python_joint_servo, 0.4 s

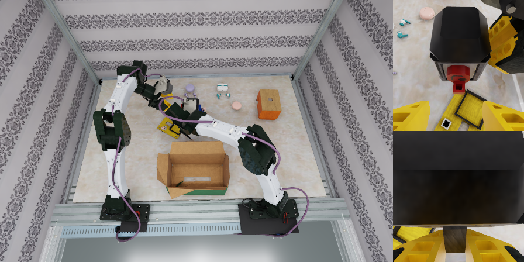R joints 51 121 98 -39 35 45, 386 31 127, 69 -5 -72, -5 -100 2, 15. L joints -4 131 126 -80 52 83, 442 121 181, -4 -78 -62, -100 5 0, 45. Camera -151 2 956, 49 0 -87, -2 -100 -1
right.servo_j([0.891, 2.104, 1.718, -0.684, 0.614, 0.788])
right.gripper.move(0.015)
left.servo_j([-0.077, 2.290, 2.207, -1.390, 0.911, 1.456])
left.gripper.move(0.045)

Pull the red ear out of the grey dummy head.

right.gripper.move(0.000)
left.servo_j([-0.076, 2.279, 2.192, -1.379, 0.906, 1.443])
left.gripper.move(0.046)
